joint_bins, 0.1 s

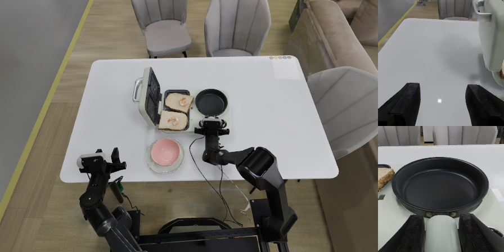R joints 46 120 -58 60 -56 -29, 444 -69 93, 96 -5 -28, -5 -100 1, 31. L joints 48 33 -17 -71 40 82, 226 334 218, 92 9 -37, 10 -100 -2, 43. Camera -84 15 957, 50 2 -87, 1 -100 -2

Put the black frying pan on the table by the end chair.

128 123 127 132 131 121 0 128 128 128 128 128 128 130
